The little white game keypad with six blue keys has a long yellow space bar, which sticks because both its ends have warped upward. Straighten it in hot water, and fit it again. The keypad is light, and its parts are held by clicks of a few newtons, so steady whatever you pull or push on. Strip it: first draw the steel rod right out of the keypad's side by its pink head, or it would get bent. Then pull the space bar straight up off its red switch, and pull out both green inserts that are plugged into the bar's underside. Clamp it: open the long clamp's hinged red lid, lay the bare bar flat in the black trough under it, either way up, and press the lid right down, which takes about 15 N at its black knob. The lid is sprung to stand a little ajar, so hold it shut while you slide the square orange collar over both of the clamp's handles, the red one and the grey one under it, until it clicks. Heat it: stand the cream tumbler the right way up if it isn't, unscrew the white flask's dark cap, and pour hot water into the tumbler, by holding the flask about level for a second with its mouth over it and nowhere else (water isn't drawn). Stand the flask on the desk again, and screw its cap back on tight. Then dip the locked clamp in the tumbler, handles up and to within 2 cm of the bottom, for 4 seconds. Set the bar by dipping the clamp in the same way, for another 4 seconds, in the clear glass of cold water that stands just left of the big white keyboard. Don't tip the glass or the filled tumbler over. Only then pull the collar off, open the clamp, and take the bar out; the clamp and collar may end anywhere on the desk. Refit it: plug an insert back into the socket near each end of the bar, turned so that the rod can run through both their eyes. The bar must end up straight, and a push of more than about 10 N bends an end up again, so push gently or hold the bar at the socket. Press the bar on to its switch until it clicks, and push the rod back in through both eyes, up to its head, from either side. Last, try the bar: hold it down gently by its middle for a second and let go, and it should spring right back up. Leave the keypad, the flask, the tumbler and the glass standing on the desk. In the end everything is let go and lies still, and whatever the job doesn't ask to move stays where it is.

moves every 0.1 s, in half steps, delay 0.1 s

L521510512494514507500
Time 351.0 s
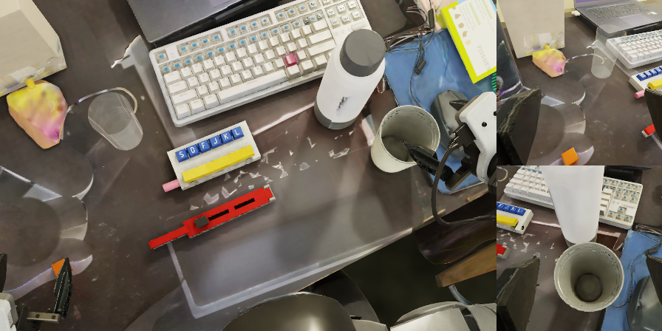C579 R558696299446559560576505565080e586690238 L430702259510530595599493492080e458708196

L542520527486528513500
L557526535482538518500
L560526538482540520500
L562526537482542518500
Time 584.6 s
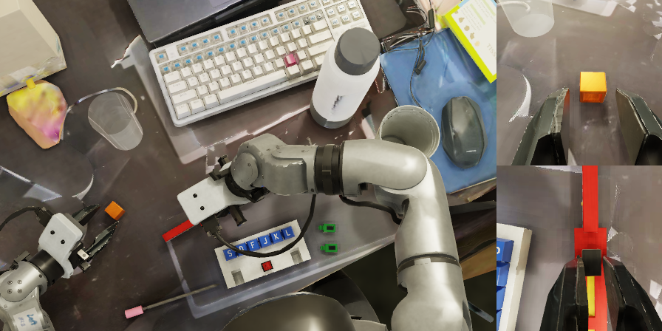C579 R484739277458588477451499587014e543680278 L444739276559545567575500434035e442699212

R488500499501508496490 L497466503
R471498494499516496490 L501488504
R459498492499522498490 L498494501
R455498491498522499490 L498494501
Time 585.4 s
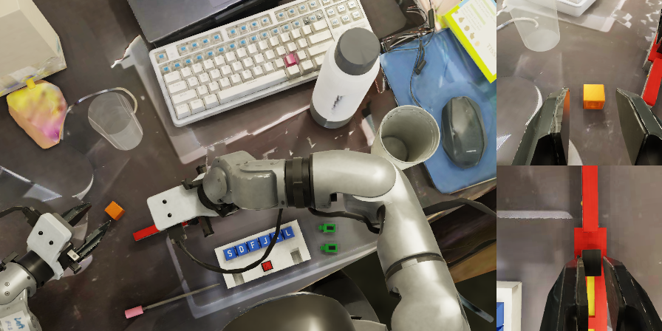C579 R473739275455588485466499594014e535682276 L443733276559544568575500434035e440696209

R476476495494514515490 L498496501
R494452498489508530490 L498496501
R506436502486502542490 L498496501
R495426494486498548490 L498496501
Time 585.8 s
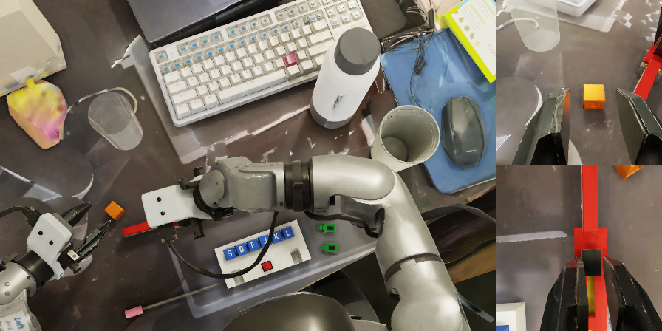C579 R471737275448584487475500597014e536684275 L443733276559544568575500434035e440696209

R492424491484496554490
R496426493486496554490
R501430496486496554490 L518496495496514505489
R502430501488494555490 L538492492495528509489
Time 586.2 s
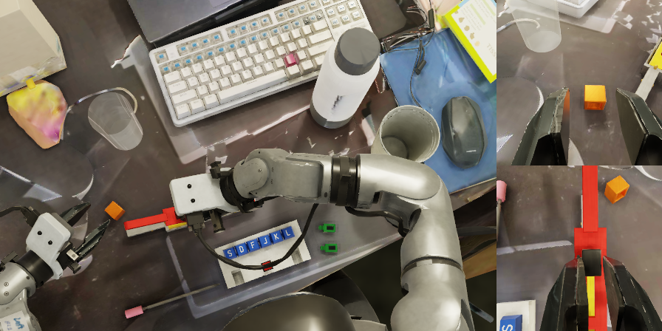C579 R474729275428566481476502597014e549687274 L443733276559544568575500434033e440696209

R507434504490494555490e548528470 L553494488492540512494
R511438505491496554490e541530466 L560498486490542514500
R517442513493498552490 L559498484489542516500
R523446515492498550490 L559498484489544516500
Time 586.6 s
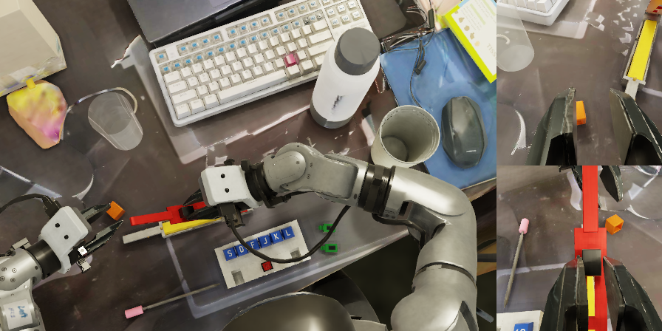C579 R477722275412541475474504597014e558692269 L450730275569549553560503420025e438694211

R527450516491500552490 L561498484490544514500
R530456517491500552490 L561502484488542513500
R532462518490502549490 L562510489490534512500
R529468517492502541490 L556518493493526510500
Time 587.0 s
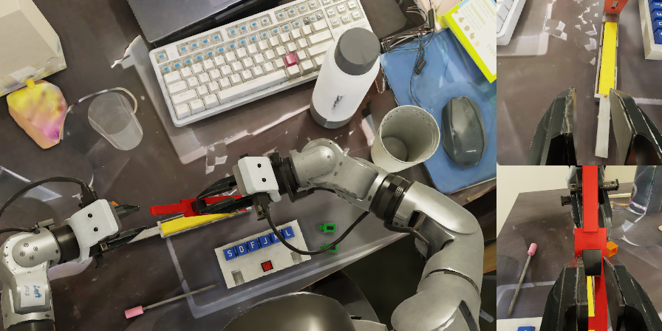C579 R482716276405514473473503596014e562697263 L461729273575557533539502408025e438692214

R527474514492502535490 L551520498494520507500
R516480511496502522490 L534514499496512505500
R508484509497502512490 L524514503497506503500
R503488505 L522516504
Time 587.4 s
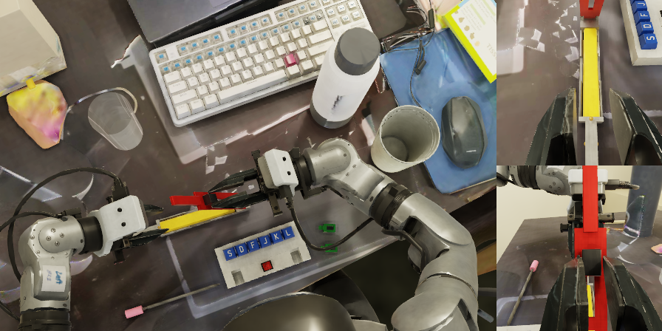C579 R486714278404497473473502596014e560700260 L468731272576560523528500404025e438693217

R501488502 L523516507
R501488502 L521514506
R499488502 L519510506
R499488502 L517510507
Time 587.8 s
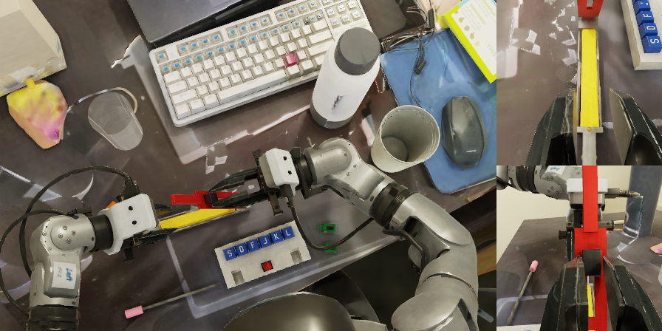C579 R486714278404497473473502596014e560700260 L471733273576561522528500404025e439695218

R499488502 L519510507
R499488502 L517510507
R499488502 L512508503
R499490502 L508504502
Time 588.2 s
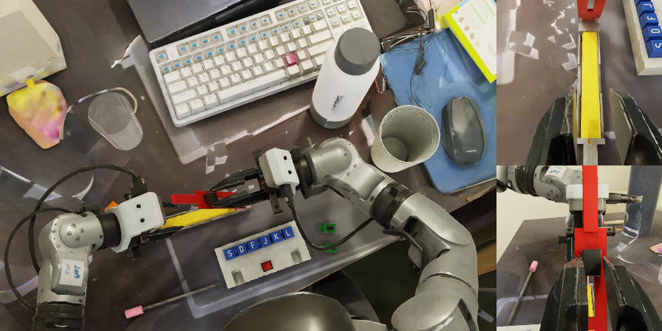C579 R486714278404497474473503596014e561700260 L473735274576561522528500404025e440696218

R499492502 L506502502
R500494500 L506502502
R500496500 L506502502
R500496500 L506502502
R500496500 L506502502
R500496500 L506502502
R500496500 L504502501
R500496500 L506502502
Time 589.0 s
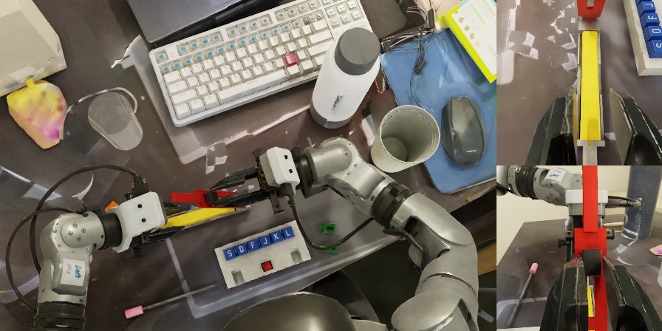C579 R486713278404496474474503596014e561700260 L473735274576561522528500404025e440696218

R500496500
R500496500
hold
hold
hold
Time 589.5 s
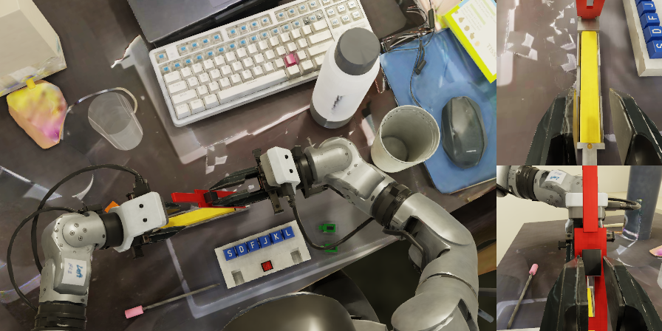C579 R486713278404495474473502596014e561700260 L473735274576561522528500404025e440696218

hold
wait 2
R500506500
R500512500
R499516502
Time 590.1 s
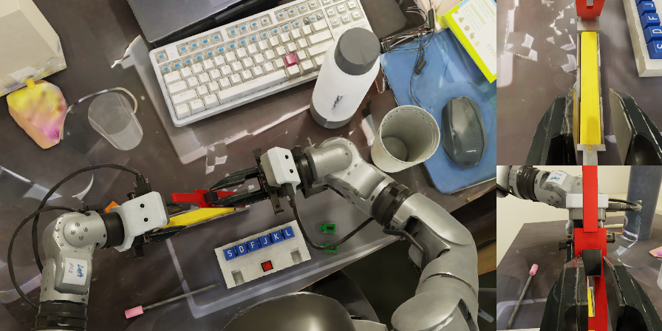C579 R486713278404495474473502596014e561700260 L474735274576561522528500404025e440696219

R498512499
R498508499
R498506499
R498506499
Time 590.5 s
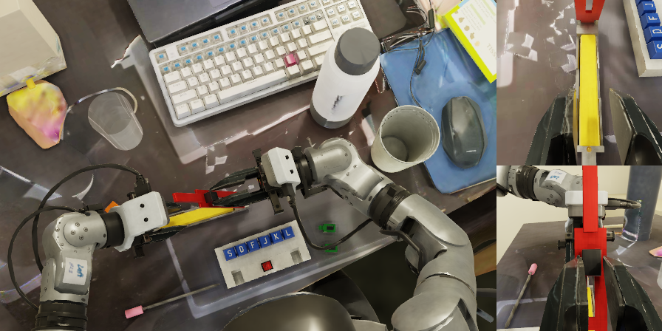C579 R486714279404494474474502596014e560700260 L474735274576561522528500404025e440696219

R499506498
R499506498
R498506499
R498506499
R501508498
R501506498
R498506499
R498506499
R499506498
R501506498
R500506500
R498506499
R499508498
R499508498
R498506499
R498506499
R501508498
R501508498
R498506499
R498506499
R498506499
R499506498 L512510503
R500508500 L521516506501502498500
R501506498 L527522508
R501506498 L515518504
R498506499 L510518503
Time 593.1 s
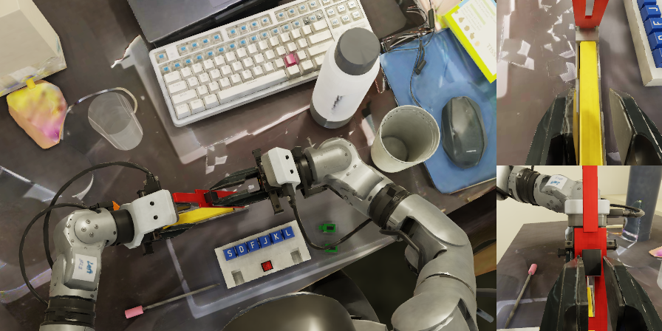C579 R486714279404494474473502596014e560700260 L477737275577560521527500404025e442698220

R499506498 L508516502
R499506498 L508518502
R501506498 L506514502
R501506498 L502516501
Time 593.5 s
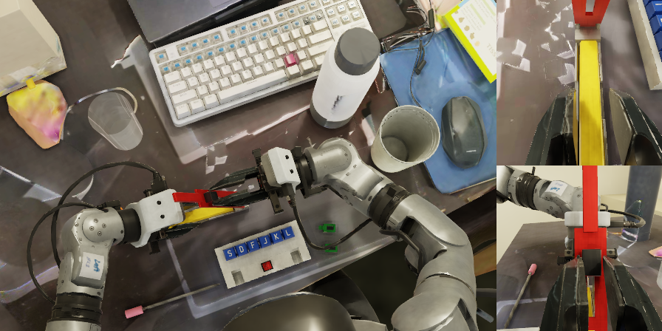C579 R486714279404494474474502596014e560700260 L479740276577560521527500404025e443699221

R501506498 L500516500
R499506498 L500516500
R501506498 L500512500
R501506498 L501506498
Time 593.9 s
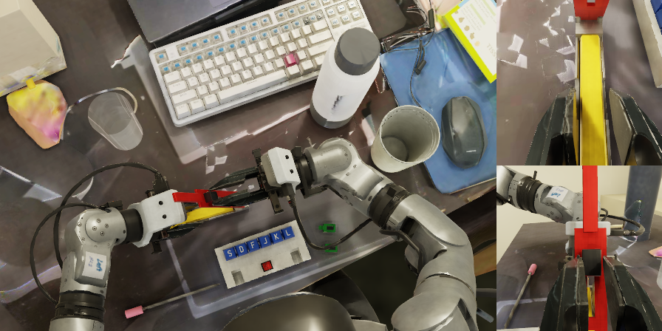C579 R486714279404494474474502596014e560700260 L479742276577560521527500404025e444700222

R501506498
R501506498
R501506498 L501502498501500498483
R501506498 L501502498501500498483
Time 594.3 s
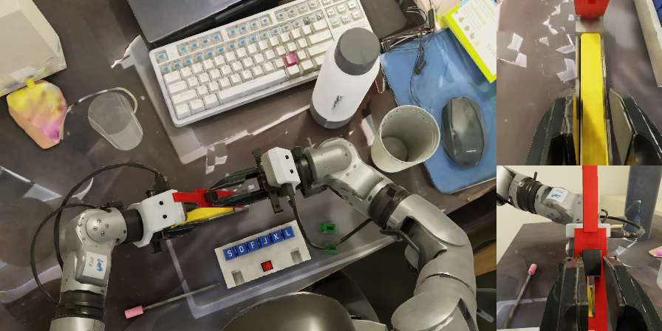C579 R486714279404494474474502596014e560700260 L479743276577560522527500404021e444700222

R499506498 L499502498500500500491
R500504500 L501502498498500499491
R500504500 L501502498498500499491
R500504500
R500504500
R500504500
R500504500
R500504500
R500504500
R500504500
R501504498
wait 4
L501490498
L500480500
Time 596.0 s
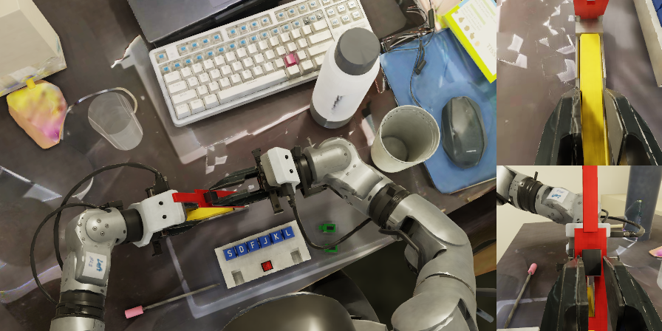C579 R486714279404494473473502596014e559700260 L479742276577560522527501404018e444700222

L500468500
L501462502
L501470504
L498480506
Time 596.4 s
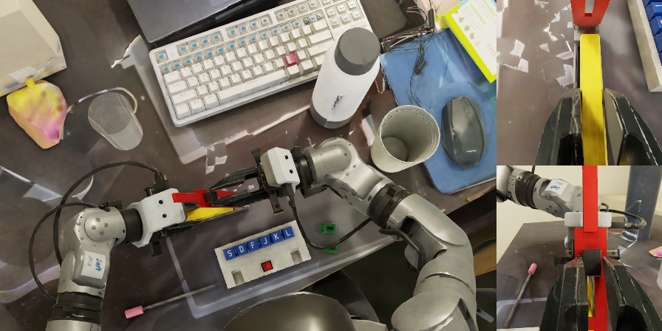C579 R486714279404494474473502596014e559700260 L480739276577561521527499404018e443699221

L485472502
L470458497
L453454482504496499490
L445458467504494499490
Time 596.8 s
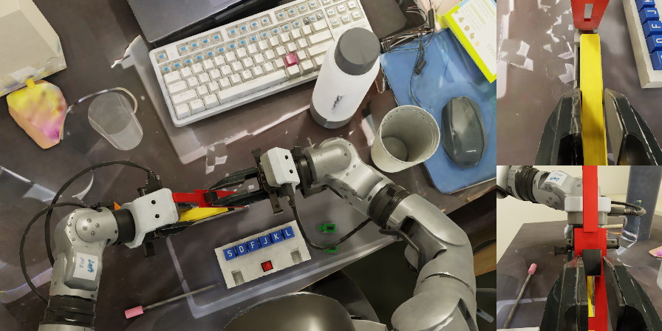C579 R486714279404494474474502596014e559700260 L476736274576561521527499404018e441696219

L440460462506492500490
L441458466509494498490
L439458466511494499490
L436460463510492501490
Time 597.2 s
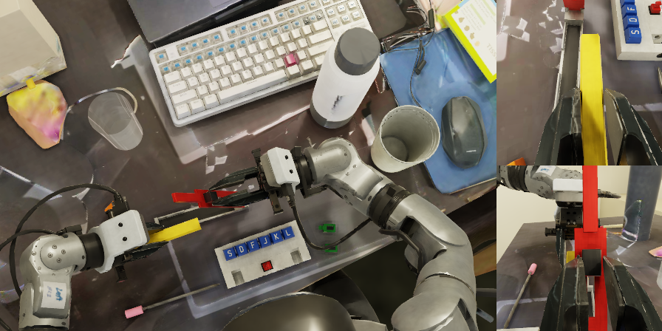C579 R486714279404494474474502596014e559700260 L466732266575561524532497405018e437691211

L452468478510494503490
R490506497503500490490 L452466480510496501490
R483510495506500481490 L446466472508496500490
R476512491508498471490 L429466459506494502490
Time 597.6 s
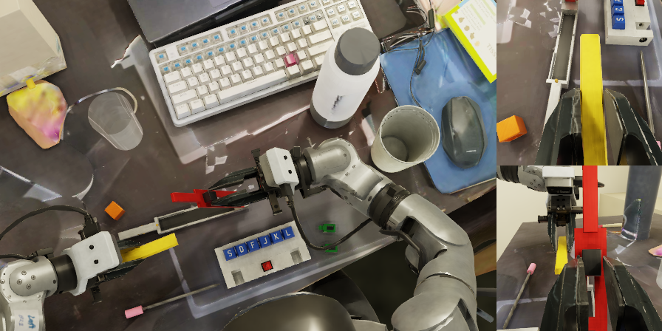C579 R485714278403497474474502597014e560700260 L458728259575561527535498407018e435687204

R481508493506498479490 L450470477508496502490
R481510493506498479490 L448470477510498503490
R479512492507498477490 L443470467508500502490
R476516491508498471490 L429466457505498504490
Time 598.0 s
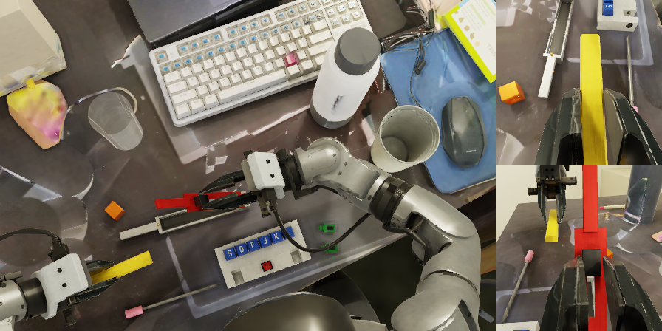C579 R482716278404512474474502597014e561697263 L449725252575560529538498407018e435683200

R483510493506498481490 L448472472505498504490e492470498
R479516492507498475490 L470480489505500504490e493472502
R474522490509500467490 L488488499
R468534489513498456490 L496494501
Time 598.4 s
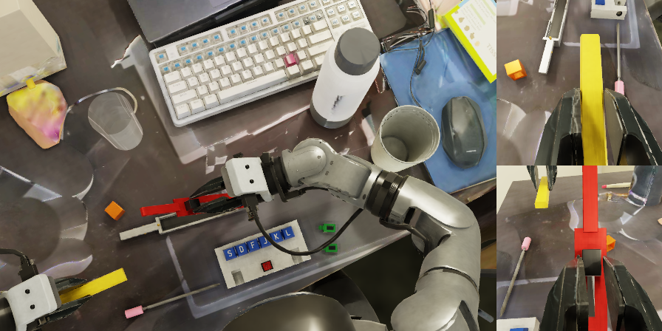C579 R478719276407528474474501596014e560695266 L442722248574560529538499407018e434679199

R470536489513500456490 L493494502
R472540490513500456490 L493494502
R476540491513500456490 L493494502e494480505
R477542491511500455490 L493494502e494478505
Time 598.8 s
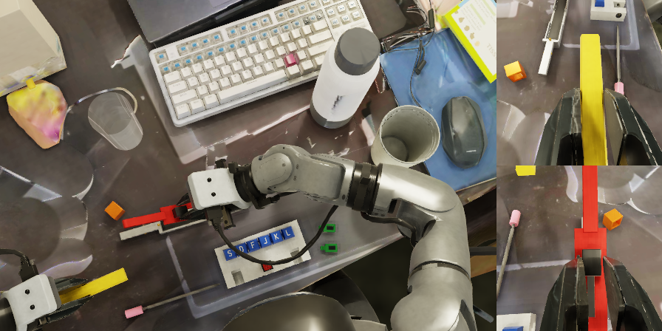C579 R473726275419554478474501596014e553691271 L442722247575559529537499407018e434679200

R481544493511500455490 L493494502
R487546496511500455490 L496496501
R488546497513500456490 L493494502
R494528498508500471514e451498496 L491494502
